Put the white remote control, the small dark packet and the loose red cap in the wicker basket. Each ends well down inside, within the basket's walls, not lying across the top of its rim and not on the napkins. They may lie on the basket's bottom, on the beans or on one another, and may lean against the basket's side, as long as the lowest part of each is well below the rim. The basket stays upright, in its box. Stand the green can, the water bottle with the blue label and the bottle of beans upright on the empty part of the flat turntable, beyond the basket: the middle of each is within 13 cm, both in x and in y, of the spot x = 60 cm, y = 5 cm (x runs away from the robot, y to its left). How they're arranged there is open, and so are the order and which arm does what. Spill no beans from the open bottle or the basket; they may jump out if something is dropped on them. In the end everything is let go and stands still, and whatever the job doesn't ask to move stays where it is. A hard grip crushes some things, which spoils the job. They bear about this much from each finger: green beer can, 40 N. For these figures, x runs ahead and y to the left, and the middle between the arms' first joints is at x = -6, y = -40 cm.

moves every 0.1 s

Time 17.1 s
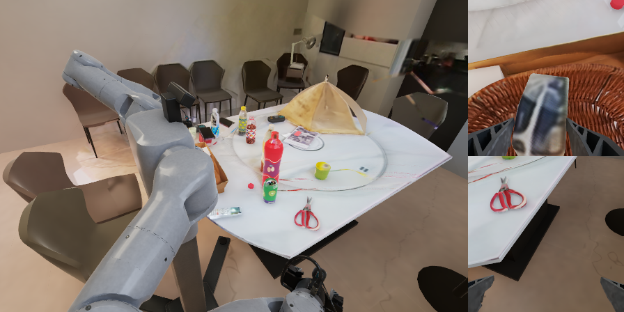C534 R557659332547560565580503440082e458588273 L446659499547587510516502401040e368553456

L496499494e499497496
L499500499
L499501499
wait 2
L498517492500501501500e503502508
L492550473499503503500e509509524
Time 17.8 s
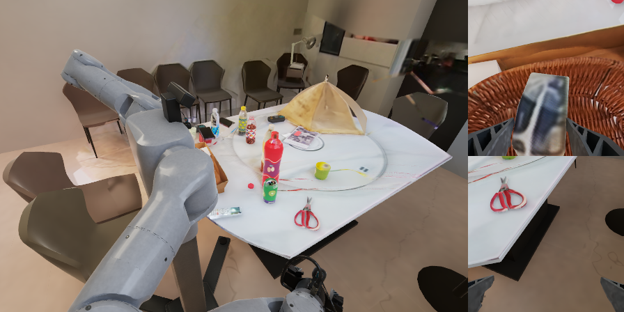C534 R557659332547560565580503440082e458588273 L445664497546588511516504401040e369553457

L486572449496504504500e514516536
L486559447494504504500e513516530
L492528469495502502500e506508514
L498507491
hold
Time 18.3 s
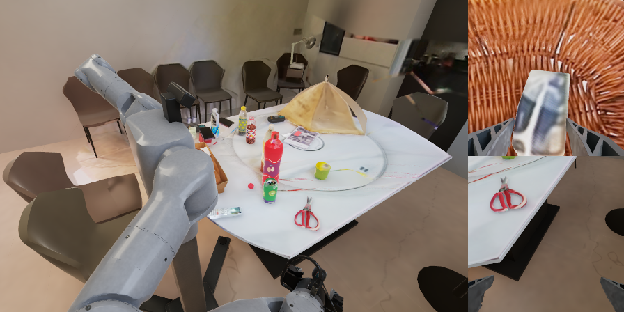C534 R557659332547560565580503440082e458588273 L441681482544590505512500401040e373557466

hold
hold
L500500500500500500528
L500500500500500500528
L499494500500500500517
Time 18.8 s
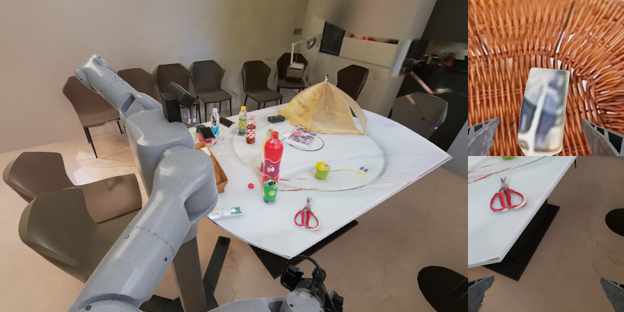C534 R557659332547560565580503440082e458588273 L441681482544590505512500401066e372557466

L498488500
L497485500
L497485500
L497485500
L498485500
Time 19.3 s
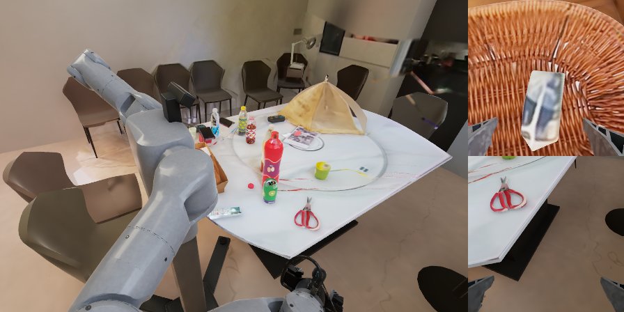C534 R557659332547560565580503440082e458588273 L440675482544590505511500401067e371552461

L498485500
L497485500
L497485501
L497484501
L497485500
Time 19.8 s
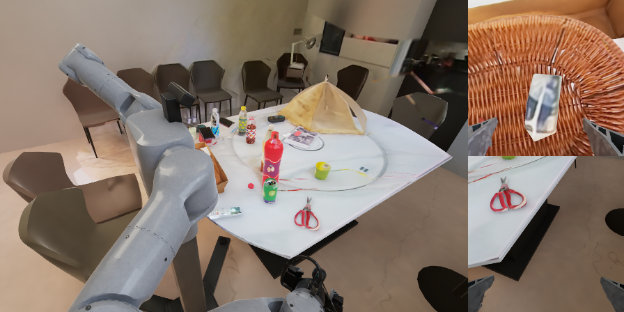C534 R557659332547560565580503440082e458588273 L438667482544590505511500401067e370547454

L498491500
L500497500
hold
hold
L503500500e500501501
L511501499500498497500e499505505
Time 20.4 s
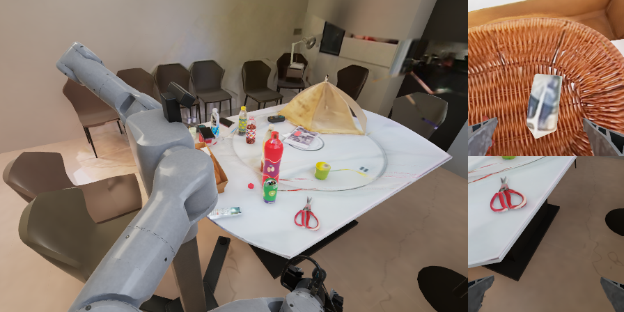C534 R557659332547560565580503440082e458588273 L439666482544590506512500401067e370547453

L524502498499497494500e498512511
L536503496497496491500e498519517
L546503495496495489500e499525523
L553502492495494488500e502529527
L559501489494494488500e506533531
